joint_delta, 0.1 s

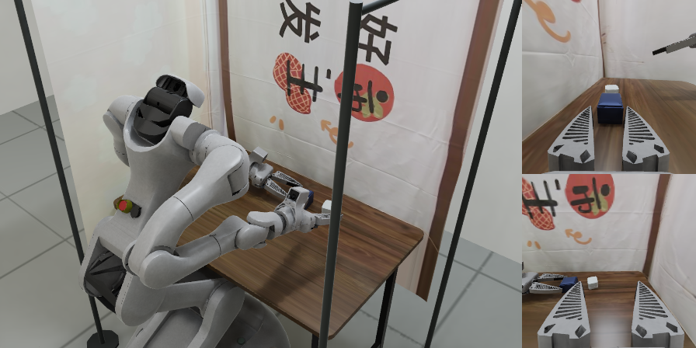R joints -127 5 9 -163 6 -16 6, 341 -268 173, 93 -1 -36, -2 -100 0, 119. L joints 37 25 21 -74 -13 -5 -65, 505 -36 36, 19 -94 -28, -98 -20 -1, 75. Camera -836 -997 1244, 63 53 -56, 64 -77 0

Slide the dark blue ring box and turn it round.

L502501500498499499501505
